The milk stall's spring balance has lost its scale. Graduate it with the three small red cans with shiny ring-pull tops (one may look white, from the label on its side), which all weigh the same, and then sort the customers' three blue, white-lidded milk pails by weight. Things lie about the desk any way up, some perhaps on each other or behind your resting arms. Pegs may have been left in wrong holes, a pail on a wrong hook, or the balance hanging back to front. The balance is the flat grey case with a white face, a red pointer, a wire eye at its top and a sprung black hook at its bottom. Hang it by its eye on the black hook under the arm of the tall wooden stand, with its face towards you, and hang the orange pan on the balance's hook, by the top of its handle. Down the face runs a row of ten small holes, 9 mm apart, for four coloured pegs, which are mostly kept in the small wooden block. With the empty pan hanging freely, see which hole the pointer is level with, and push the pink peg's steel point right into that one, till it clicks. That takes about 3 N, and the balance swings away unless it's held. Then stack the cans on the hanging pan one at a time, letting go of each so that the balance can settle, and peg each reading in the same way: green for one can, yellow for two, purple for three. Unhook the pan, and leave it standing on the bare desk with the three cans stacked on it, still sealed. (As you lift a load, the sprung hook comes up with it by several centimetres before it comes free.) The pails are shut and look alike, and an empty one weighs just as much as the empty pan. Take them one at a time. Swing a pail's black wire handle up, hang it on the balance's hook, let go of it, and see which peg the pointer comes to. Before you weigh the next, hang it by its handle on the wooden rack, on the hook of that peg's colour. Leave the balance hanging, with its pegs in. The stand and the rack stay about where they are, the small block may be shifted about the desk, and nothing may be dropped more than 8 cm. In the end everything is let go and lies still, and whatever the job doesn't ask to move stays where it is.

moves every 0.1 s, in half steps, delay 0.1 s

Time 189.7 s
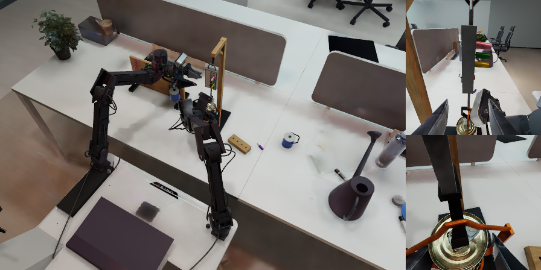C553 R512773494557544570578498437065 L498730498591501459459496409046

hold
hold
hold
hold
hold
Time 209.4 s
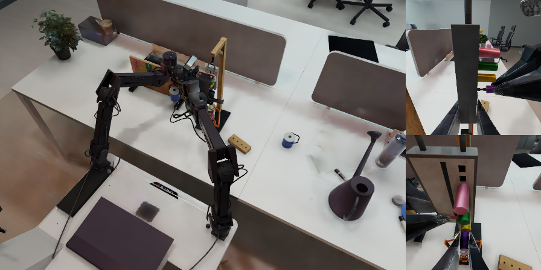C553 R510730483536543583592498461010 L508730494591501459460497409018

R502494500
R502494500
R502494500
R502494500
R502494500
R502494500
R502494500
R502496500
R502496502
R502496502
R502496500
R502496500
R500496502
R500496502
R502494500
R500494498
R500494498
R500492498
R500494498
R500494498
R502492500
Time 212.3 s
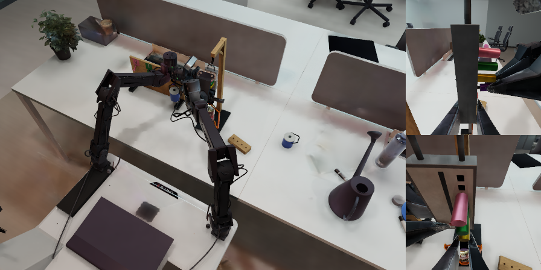C553 R510729483536543583592498461010 L508730493590501457457496410018

L502500508
L502500508
L502500508
L502500506
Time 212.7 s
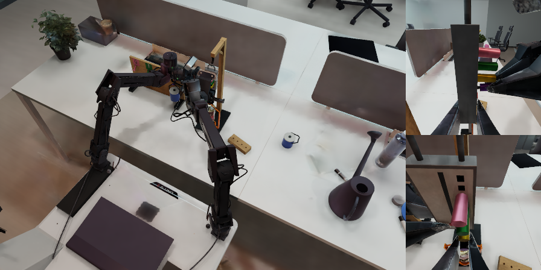C553 R510729483537543583592498460010 L508730493591501458458496409018

L502500506
L500498504
L500500504
L500500504
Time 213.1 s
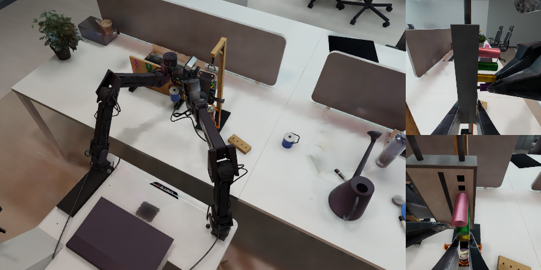C553 R511729483537543582592498460010 L509730493591501458458497409018

L500500504
hold
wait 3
R502500506
R505500512
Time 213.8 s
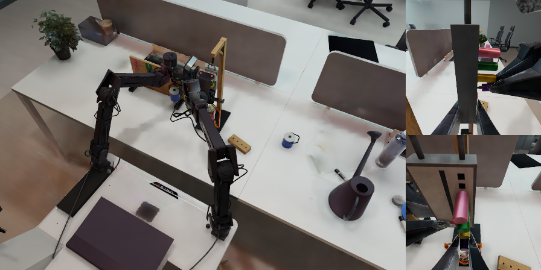C553 R510729483537543582592498460010 L509730493591501459459497409018

R505500512
R507500514
R507500518 L500500496
R505500516 L500500496
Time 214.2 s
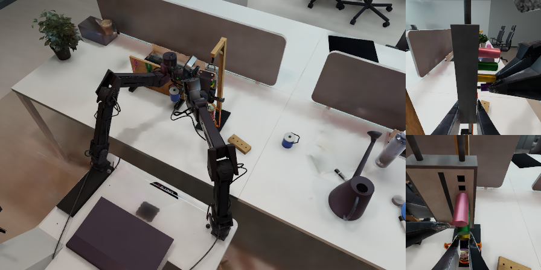C553 R511729484537543582592498460010 L509730494592501460460498408018

R503500512 L500500494
R504500510 L498500494
R504500510 L498500496
R504500508 L498500496
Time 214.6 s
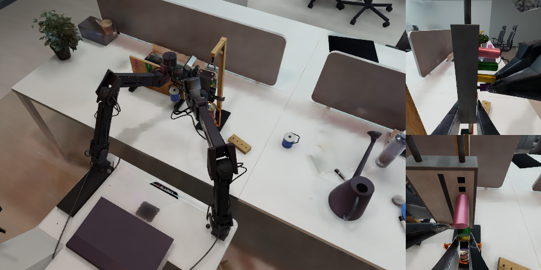C553 R511729485537543582592497460010 L509730494592501461461498408018

R504500508 L498500496
R502500508 L498500496
R502500506
R502500504 L500500496
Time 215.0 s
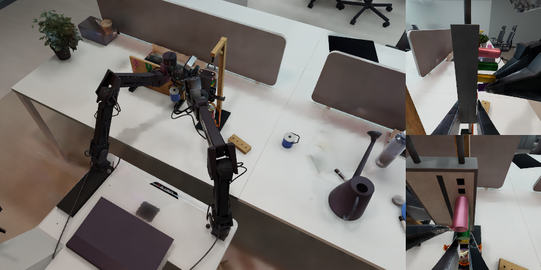C553 R511729486536543583592498461010 L508730494592501460460497408018

hold
hold
hold
R500500500500500500514 L500500498502500500522
R500500500500500500510 L500500498502500500522
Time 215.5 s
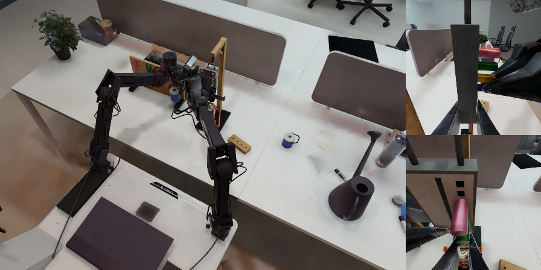C553 R511729486536543583592498461012 L508730494591501460460496409020

R500500498498500500506 L500500500502500498516
R498520490490500498500 L500494504506498496500
R496524490488498497500 L500494504506498496500
R498518494492498498500 L500498504
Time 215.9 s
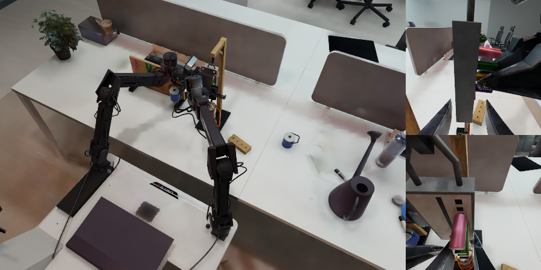C553 R512727487537541584592500460020 L508731493591502459459495409038

R498512496 L500498504
R498508498 L500498502
R498504498
hold
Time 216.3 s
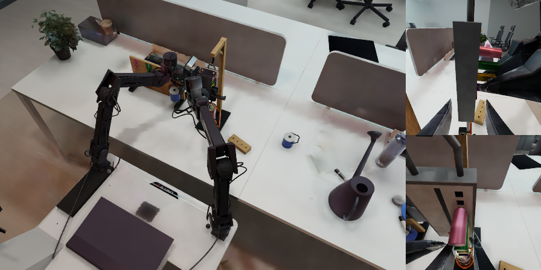C553 R512729487537542583592498460020 L508731493591502459459496409038

hold
hold
hold
R487500473 L473500513500498500536
R476500445 L449502524500496500536
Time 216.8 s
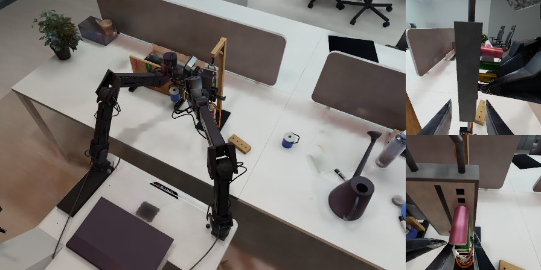C553 R511730486536543583592498461020 L508731494591502460460496409045

R482496453 L455498522500498498522
R503522474508506498500 L463506514502492498505
R517558485510506496500 L466518509500484500500
R519568489512504497500 L463522516500476502500
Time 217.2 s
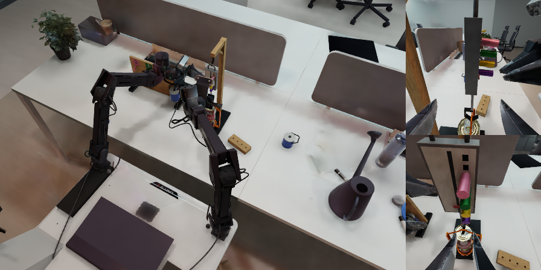C553 R508734477536542583592497462020 L499733498594502465465496406074

R518556497518504497500 L469520521500474502500
R522550503520504497500 L475520517500474500500
R524554505520504497500 L479522515500474500500
R518534505514502497500 L487514511500482500500
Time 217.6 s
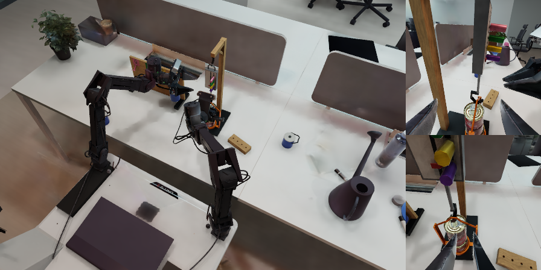C553 R512748475538535586592497461020 L493738501598503481481496402074

R516538505514502497500 L487512511500482500500
R516550505516502497500 L481518513500478500500
R520568505514502495500 L477522515500474500500
R514542505512500497500 L485514513500480500500
